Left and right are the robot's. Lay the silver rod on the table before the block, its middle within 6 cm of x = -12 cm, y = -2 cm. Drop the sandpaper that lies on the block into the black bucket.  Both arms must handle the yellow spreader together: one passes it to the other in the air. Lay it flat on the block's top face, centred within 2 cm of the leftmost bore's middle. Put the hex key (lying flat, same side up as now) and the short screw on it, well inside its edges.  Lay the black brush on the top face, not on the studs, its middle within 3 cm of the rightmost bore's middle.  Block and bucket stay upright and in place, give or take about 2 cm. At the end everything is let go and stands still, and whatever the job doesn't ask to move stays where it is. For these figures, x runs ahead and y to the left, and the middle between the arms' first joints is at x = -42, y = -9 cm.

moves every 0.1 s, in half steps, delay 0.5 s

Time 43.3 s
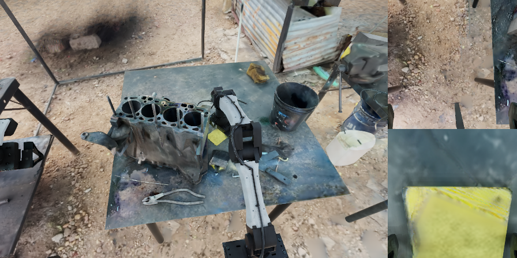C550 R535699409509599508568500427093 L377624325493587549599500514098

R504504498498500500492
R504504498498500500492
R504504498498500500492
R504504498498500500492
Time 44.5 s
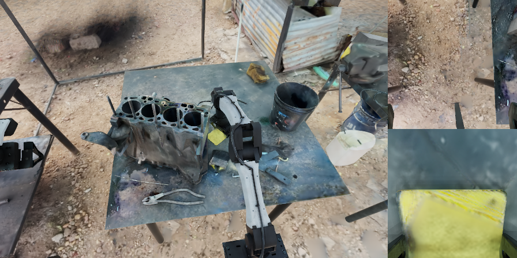C550 R535699409510599508568499426076 L377624325493587549599500514098

R493452509510496501500
R493452509510496501500
R493452509510496501500
R493452509510496501500
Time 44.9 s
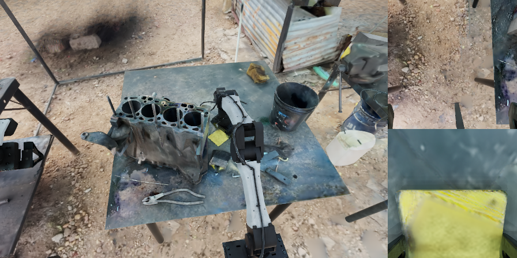C550 R538699407510599505566497425076 L377624325493587549599500514098

R492454513512496500500
R492456515512496502500
R494462513510496501500
R495476509506498501500
R497492506
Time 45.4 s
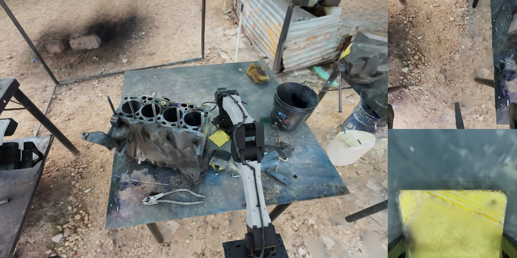C550 R539699406510599504566496425076 L377624325493587549599500514098

hold
hold
hold
hold
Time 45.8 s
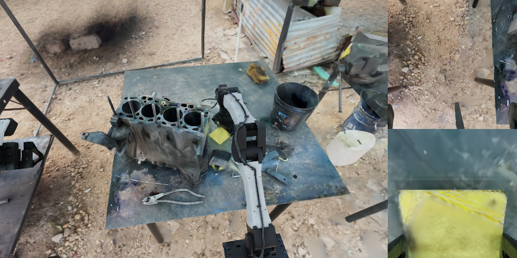C550 R539694407510599508567499426076 L377624325493587549599500514098

hold
R500504500
R498504500
R500506500
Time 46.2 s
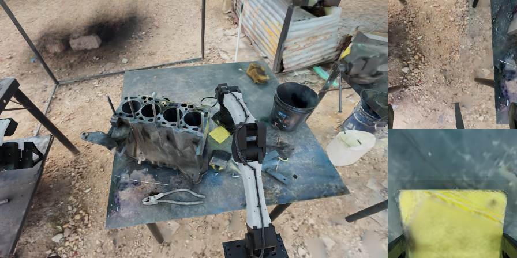C550 R539693407510599509567500426076 L377624325493587549599500514098

R500508498
R500510498
R500510498
R510458503512500498500
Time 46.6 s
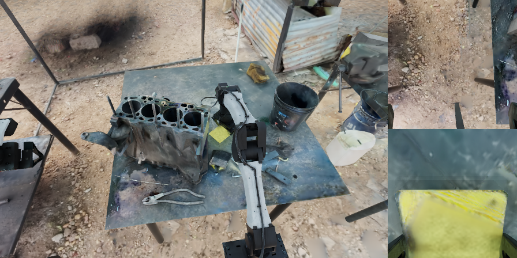C550 R539692408510599509567500426076 L377624325493587549599500514098

R521408507526498499500
R542374483533494492500
R564350462536492483500
R567362421529486476500
R555390396523480471500
R523418368512470468500 L530492498516506496500
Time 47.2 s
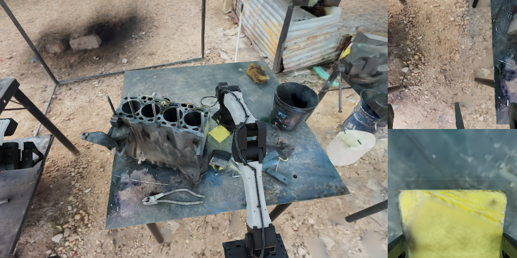C550 R539691408509599511567502426076 L377624325493587549599500514098

R500432355506462469500 L560484494529512490500
R469440353502450469500 L609500486535524473500
R450444357502442471500 L645518482537532459500
R441458356497434474500 L669538478531540444500
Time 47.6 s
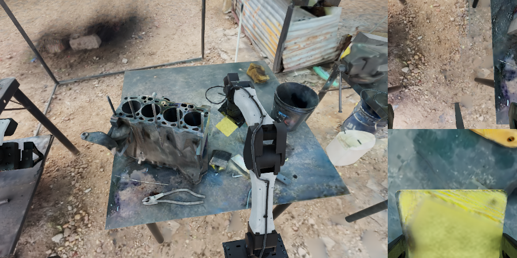C550 R546669402513594531571513431076 L377624325493587549599500514098

R441468354493430475500 L676546475524544434500
R438480361489422475500 L680546469519552431477
R435488367489418477500 L680544461517558429477
R427500384485414480500 L674554456510564434472
